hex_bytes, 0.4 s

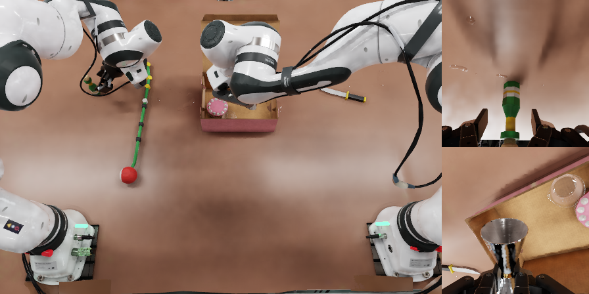R 109 870 543, 38 92 13, -85 29 44, 20. L -452 949 636, -70 71 -2, 2 0 -100, 60. Camera 1020, -1 93 37, 100 1 0

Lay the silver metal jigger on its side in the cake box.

8E58EFACB8078007F2FF98118099EF80080080055C
